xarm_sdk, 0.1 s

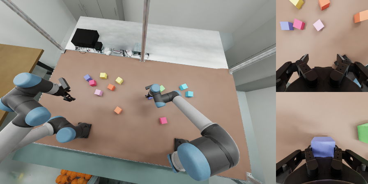R 474 -145 60, -1 0 -100, 48 -88 -1, 51. L 321 534 320, -3 3 -100, -67 -74 0, 85. Camera 250 -34 959, 27 4 -96, 15 -99 0
right.set_servo_cartesian([473.9, -144.5, 60.0, -179.7, 0.4, 28.6])
right.set_gripper_position(509)
left.set_servo_cartesian([320.7, 533.8, 319.9, -180.0, 2.1, -42.1])
left.set_gripper_position(849)

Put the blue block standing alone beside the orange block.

right.set_servo_cartesian([475.4, -143.9, 80.2, -179.7, 0.0, 28.6])
right.set_gripper_position(109)
left.set_servo_cartesian([320.6, 533.9, 319.8, -180.0, 2.2, -42.1])
